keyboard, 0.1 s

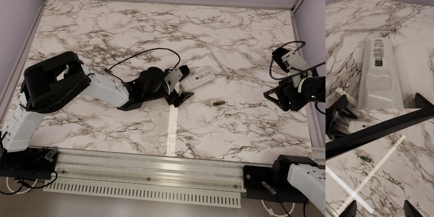R 307 518 291, -34 82 46, 81 1 59, 59. L 83 703 414, 82 40 41, 45 0 -90, 84. Camera 716, 0 91 41, 100 0 0

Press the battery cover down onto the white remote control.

L> a8 r13 s4
